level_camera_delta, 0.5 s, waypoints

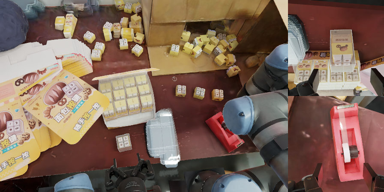R 366 623 218, 5 99 -13, -92 0 -40, 58. L -28 624 62, -17 69 70, -98 -1 -22, 72. Camera 747, 4 90 42, 100 -5 0

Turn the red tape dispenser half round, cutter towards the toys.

R497488466515487506499 L500500500500500500499
